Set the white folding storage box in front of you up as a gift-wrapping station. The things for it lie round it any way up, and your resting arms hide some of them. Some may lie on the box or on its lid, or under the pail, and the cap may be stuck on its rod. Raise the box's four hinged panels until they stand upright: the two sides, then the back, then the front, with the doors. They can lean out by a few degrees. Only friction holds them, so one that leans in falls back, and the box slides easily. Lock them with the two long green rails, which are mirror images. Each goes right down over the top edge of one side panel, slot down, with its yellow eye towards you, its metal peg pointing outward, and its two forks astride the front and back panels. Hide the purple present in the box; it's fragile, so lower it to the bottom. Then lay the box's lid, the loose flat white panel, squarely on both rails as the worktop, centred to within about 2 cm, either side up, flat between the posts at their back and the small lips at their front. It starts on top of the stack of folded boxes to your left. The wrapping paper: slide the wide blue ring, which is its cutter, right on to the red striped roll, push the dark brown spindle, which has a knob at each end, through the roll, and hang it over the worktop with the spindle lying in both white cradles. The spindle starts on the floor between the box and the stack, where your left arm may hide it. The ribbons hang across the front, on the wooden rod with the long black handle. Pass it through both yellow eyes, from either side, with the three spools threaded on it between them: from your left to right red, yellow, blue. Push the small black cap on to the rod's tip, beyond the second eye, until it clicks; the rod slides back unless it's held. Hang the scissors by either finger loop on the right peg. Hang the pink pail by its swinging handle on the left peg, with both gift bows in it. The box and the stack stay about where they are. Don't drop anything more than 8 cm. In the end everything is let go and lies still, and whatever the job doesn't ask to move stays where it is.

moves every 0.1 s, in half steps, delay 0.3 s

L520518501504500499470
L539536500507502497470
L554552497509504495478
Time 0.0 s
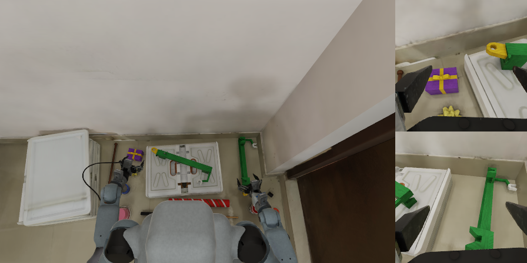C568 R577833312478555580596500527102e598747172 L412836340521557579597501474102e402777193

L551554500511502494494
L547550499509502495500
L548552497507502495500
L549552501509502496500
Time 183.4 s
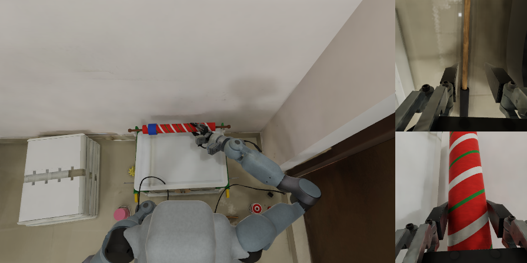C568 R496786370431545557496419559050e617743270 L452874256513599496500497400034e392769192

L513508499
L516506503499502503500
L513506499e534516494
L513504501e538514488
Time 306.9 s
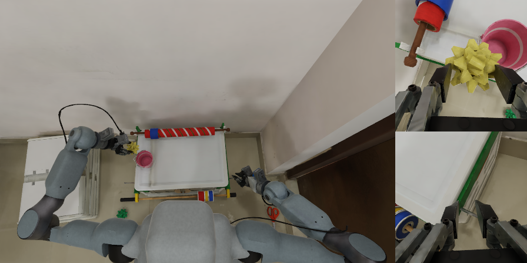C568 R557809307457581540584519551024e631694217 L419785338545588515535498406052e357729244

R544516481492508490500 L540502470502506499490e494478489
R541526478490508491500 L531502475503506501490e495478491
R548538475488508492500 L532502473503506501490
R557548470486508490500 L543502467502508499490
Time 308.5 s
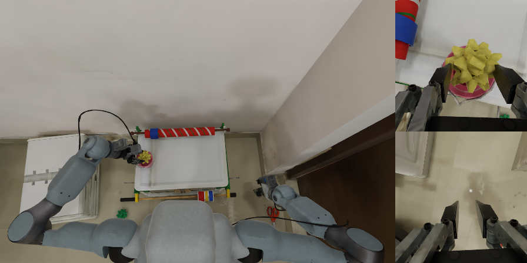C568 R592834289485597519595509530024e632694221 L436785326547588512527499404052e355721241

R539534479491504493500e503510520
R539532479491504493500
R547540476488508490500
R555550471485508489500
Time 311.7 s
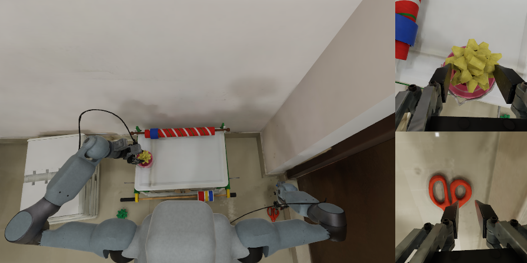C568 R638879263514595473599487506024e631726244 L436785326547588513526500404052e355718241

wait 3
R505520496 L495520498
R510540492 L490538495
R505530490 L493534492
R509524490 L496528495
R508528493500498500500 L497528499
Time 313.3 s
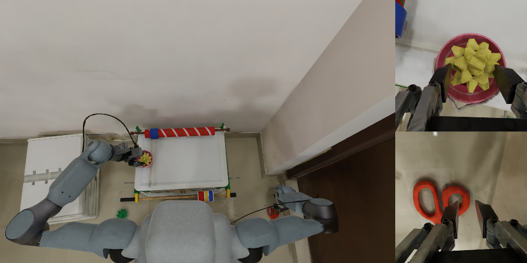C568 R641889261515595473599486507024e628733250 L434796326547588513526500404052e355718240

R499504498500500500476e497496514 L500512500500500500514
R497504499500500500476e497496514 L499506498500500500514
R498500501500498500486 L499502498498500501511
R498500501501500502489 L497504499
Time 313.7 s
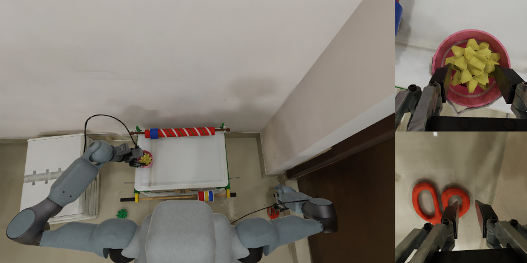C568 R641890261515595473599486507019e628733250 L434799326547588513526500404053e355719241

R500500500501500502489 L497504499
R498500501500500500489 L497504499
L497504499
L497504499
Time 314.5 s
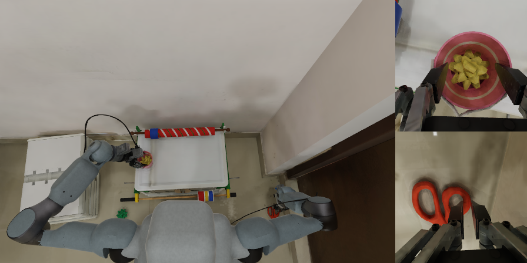C568 R641890261515595473599486507012e628733251 L435799326547588512526500403063e355719241

L497504499
L497504499
L497504499
L497504499
L497504499
L497504499
L497504499
L497504499
R500478500 L497470499500500500496
R500456500 L497434499
R503450501 L484436480503496501522
R501458502 L473460457504494500523
R496464501 L470480443502496499517
R498480501 L471494440500496500505
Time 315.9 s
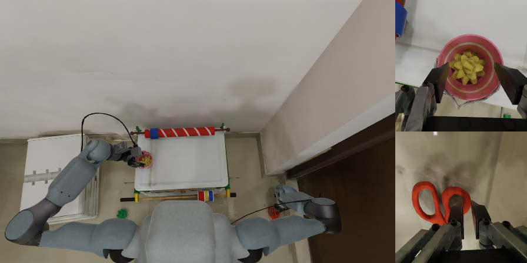C568 R641885260515595472599486507012e630729249 L433792325546588512527499404063e355716239

R498494501 L468504437500494500500
R500498500 L466506434498494501500
Re499492513 L478506453
Re497492516 L479504455499496498500e520438462
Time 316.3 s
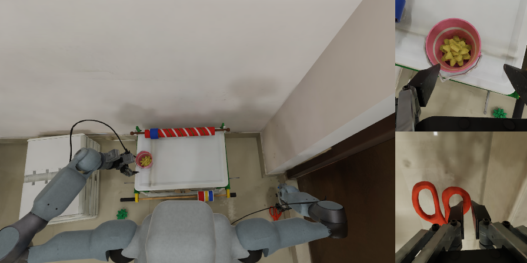C568 R641879260515595473599486507012e631724246 L426788315545588516532501405083e355701225

L472504444501494497500e531424452
L462508433498492501500
L482506453
L480512458499494498500
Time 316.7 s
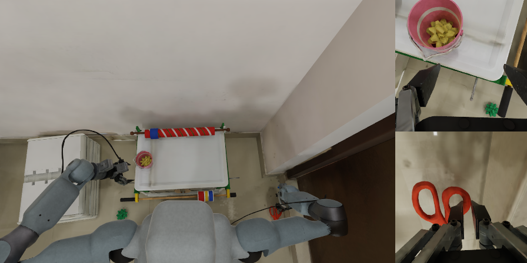C568 R641879261516595473599486507012e631723248 L419789305545588518535501407083e358688215

L473520452502492499500
Re497494514 L465526441500490500500
Re498494518 L483516460
L484530470499494498500
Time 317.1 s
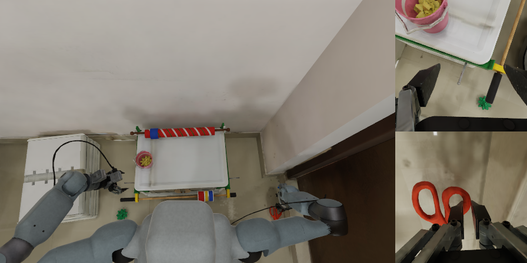C568 R641879261516595473599486507012e631723248 L413792294544588519540500408083e364677208

L482548470501492497500
L475558462497490499500
L482538475498492501500
L486542480500492500500e494498519
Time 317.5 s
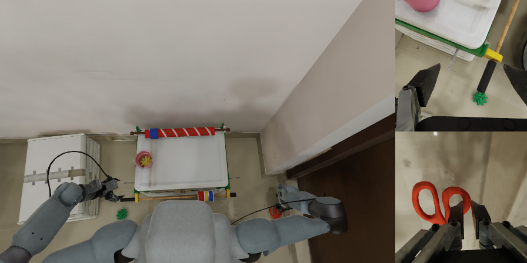C568 R641879261515595473599486507012e631722250 L409796288543588522544501410083e367672204

Re497494516 L483554479501492497500e489504528
Re496494519 L479564467497490499500
L483542479498492501500
L486542480499494498500
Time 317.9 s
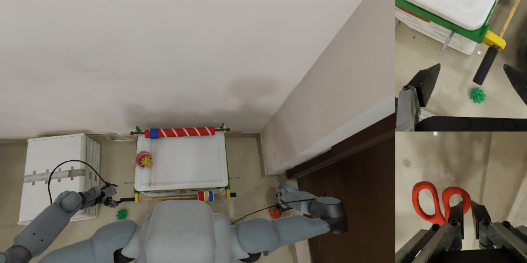C568 R641879260515595473599486507012e631722250 L404808281541588525550501413083e366672207

L481554479502492499500
L476564471500490500500
L484542480499494498500
Re496494519 L482544481500492500500
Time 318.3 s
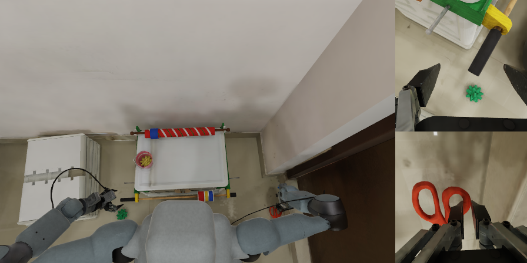C568 R641879260515595473599486507012e630721253 L400818277540588527554500416083e364675211

Re495494521 L478554481500490500500
L479564467497490499500
L482544481500494500500
L481544479500494500500
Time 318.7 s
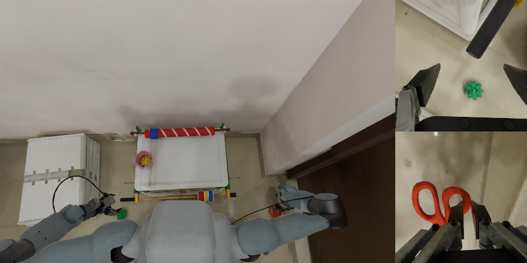C568 R641879260515595473599486507012e630721254 L397827273539588529558501419083e361680215

L478554481500490500500
Re496496517 L476564471498490501500
Re494494519 L482542481500492500500
L480542480500492500500
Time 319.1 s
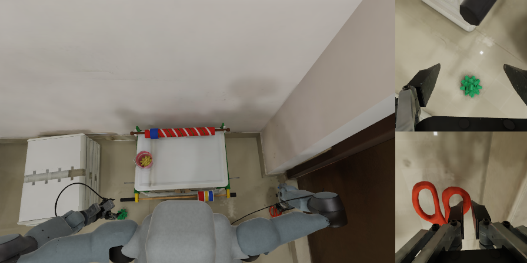C568 R641879260515595473599486507012e630721255 L393840268537588531563500423083e358687220

L475554479500490500500
L476564471500490500500
L480544480500494500500
Re494496517 L479544478498494501500
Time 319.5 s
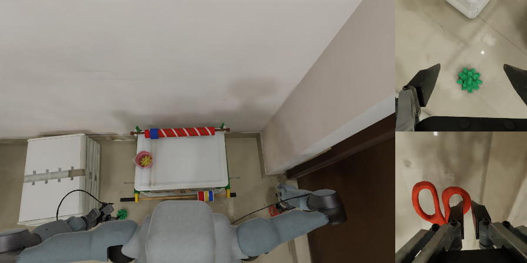C568 R641879261515595473599486507012e629720258 L389850263535588533568500426083e355695225

Re493494522 L476552481500490500500
L480554475500492500500
L478546481501494502500
L486524490
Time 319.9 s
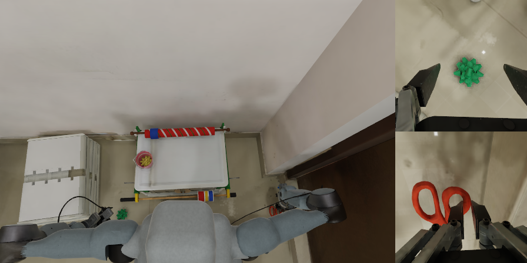C568 R641879261515595473599486507012e629720259 L385861259534588534572500430083e354704230

L489518493500496500500
Re494496517 L489520493
Re493496522 L491524493500496500500
L490518495
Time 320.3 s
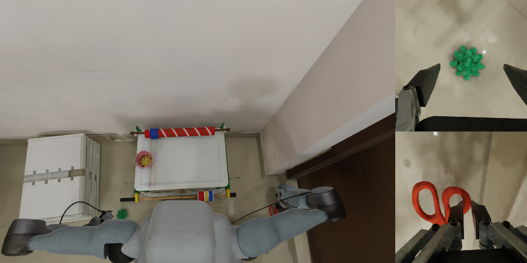C568 R641879260515595473599486507012e628719261 L382868255532588535574500433083e354712234

L492514497500496500500
L493512498
L495512498
Re494498517 L493512498502496499500
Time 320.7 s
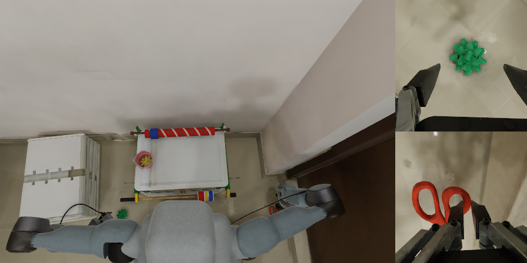C568 R641879261515595473599486507012e627719263 L381872254532588536575500434083e354716236

Re493496520 L495510498
L496506500
L497502503
L500500504
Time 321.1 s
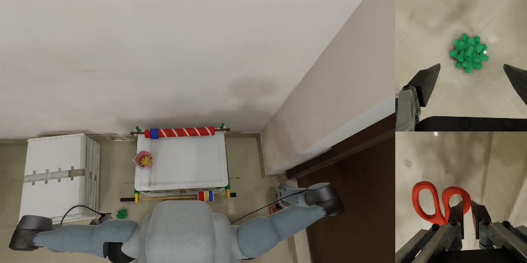C568 R641879261515595473599486507012e627719264 L380875252531588536577499436083e354719237

L501498504
L501498504
L501498504
L501498504
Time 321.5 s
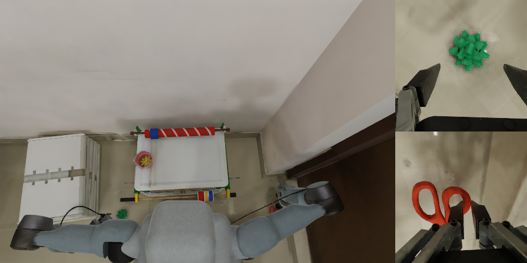C568 R641879260515595473599486507012e627718265 L379876252531588536577500436083e355720237

L501498504
L501498504
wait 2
R481484518509492507490 L506516511
R462468536516482515490 L513534518
R467476521511490513490 L512528515
R464476522513490512490 L505526513
R460466535518482514490 L505534513
R461472527514486514490 L512530515
R458472531514486514490 L508528516
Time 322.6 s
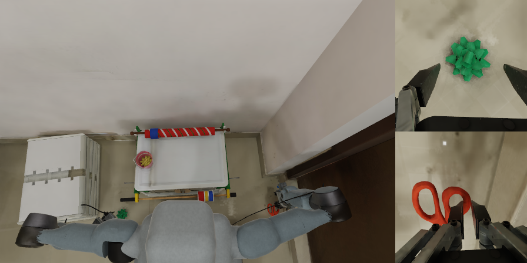C568 R636874266510598482599493515012e629713258 L382880255532587537577499436083e355725239

R455464539518480514490 L504534516
R461470527514488514490 L508528514
R460470530514488514490 L500514506501500502460
R457464540518482514490 L494504500501500502460e500500489
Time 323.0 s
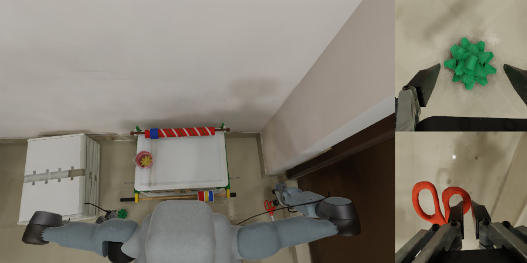C568 R629868273502600494596500528012e632708247 L384886257531588537577499436083e357730240

R463472531516488513490 L497502499499500503462e498498488
R462468536516486513490 L498500501498500501481
R459462543518480514490 L501500502500500500483
R464470535516488513490 L500500500500500500483
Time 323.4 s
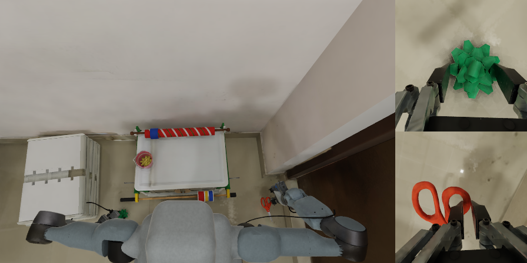C568 R621862278492600505592506539012e633709229 L385889259531588537577500436054e357733241

R466468534516486513490 L498500501500500500483
R460464535516482515490
R466470530513486512490
R466470530515486511490
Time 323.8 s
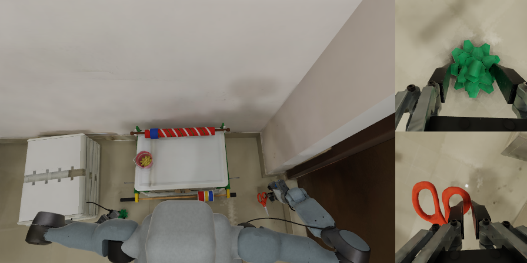C568 R613855286481597514586509551012e632712218 L385889259530588537577500436053e357733240

R460464535518482514490
R468470529513486512490e501492504
R471470530513484512490e502490512
R461464534516480515490
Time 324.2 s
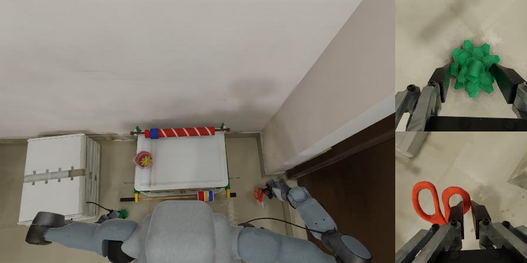C568 R605849292469593522578511562012e632713215 L385889259531588537577500436053e357733240

R473472530515486511490
R473472530515486511490
R462466536518480514490
R471472530514484510490
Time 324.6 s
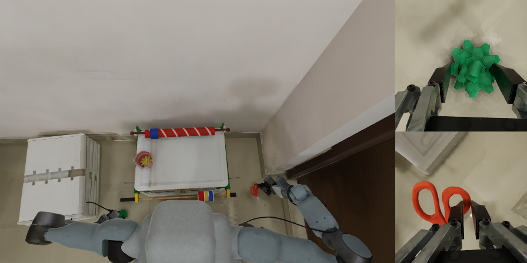C568 R597842299457586527568512572012e632712216 L385889259531588537577500436053e357733240

R470472528512486510490
R461466534516482515490 Le499500487
R471472530513484512490 Le499500487
R478476526512486510490
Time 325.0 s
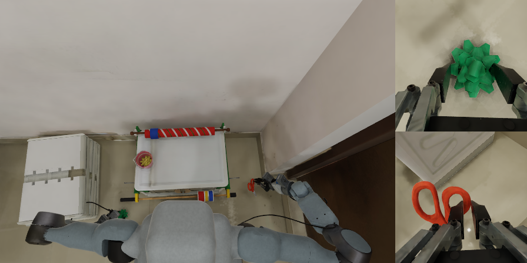C568 R591836305447579530559509580012e633711219 L385889259531588537577500436053e357733240

R473474525513486512490 L499500496
R473476525512486510490
R484488515508492505490
R488492509506494504490
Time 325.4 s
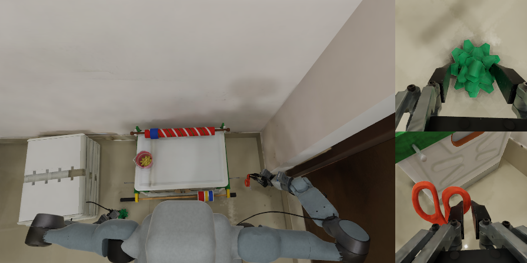C568 R583829312435569532548505588012e634710228 L385889259531588537577500436053e357733239

R487490511506494504490
R488488513506492504490
R491492510504494505490
R494494507503496503490
